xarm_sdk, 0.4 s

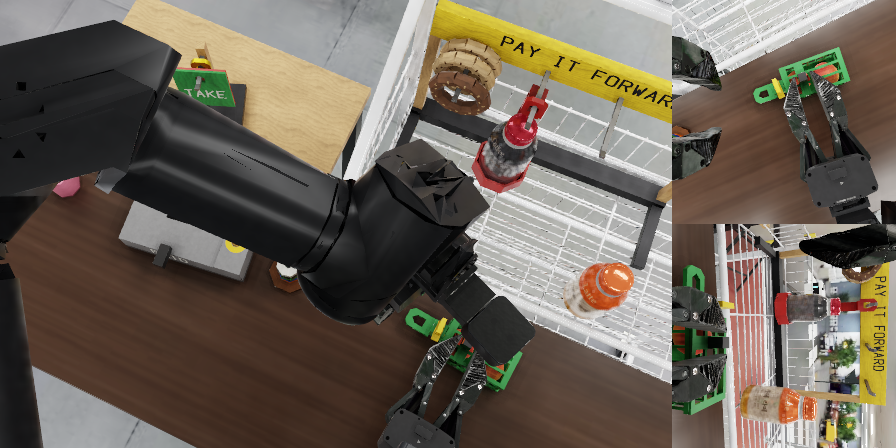R 366 -17 51, 98 -13 -18, -13 -99 1, 24. L 373 86 143, -2 -2 -100, -89 45 1, 40. Camera 190 89 985, 27 12 -96, 40 -92 0
right.set_servo_cartesian([365.9, -17.1, 51.1, 175.9, -79.7, -3.4])
right.set_gripper_position(221)
left.set_servo_cartesian([372.7, 86.2, 142.9, 179.5, -1.8, -116.7])
left.set_gripper_position(357)

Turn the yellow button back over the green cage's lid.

right.set_servo_cartesian([340.7, -15.4, 82.6, 184.0, -79.4, -6.6])
right.set_gripper_position(233)
left.set_servo_cartesian([383.5, 49.8, 132.8, 178.3, -7.4, -148.0])
left.set_gripper_position(252)
